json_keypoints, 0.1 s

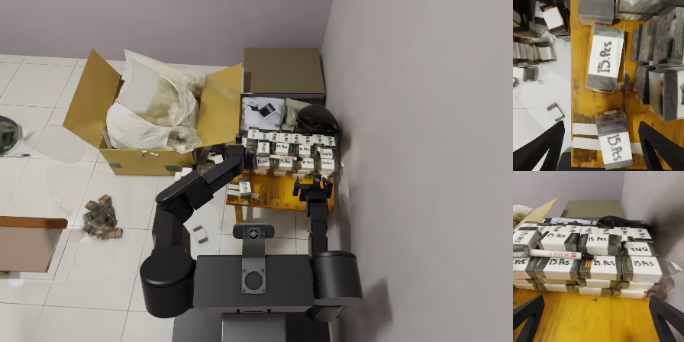R 442 -235 171, 94 -1 -34, -2 -100 0, 99. L 552 48 103, 27 -4 -96, -5 -100 3, 71. Camera -142 7 1247, 50 -2 -86, -1 -100 2
{"right": {"points": [328.8, -233.1, 211.5, 442.8, -175.4, 171.5, 440.8, -294.1, 171.0]}, "left": {"points": [519.6, 53.7, 218.3, 549.4, 2.9, 104.3, 554.3, 93.7, 101.4]}}

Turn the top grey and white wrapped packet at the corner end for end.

{"right": {"points": [328.8, -233.1, 211.5, 442.8, -175.5, 171.5, 440.8, -294.2, 171.0]}, "left": {"points": [508.0, 46.1, 215.9, 529.1, -1.0, 98.3, 527.3, 90.6, 97.0]}}
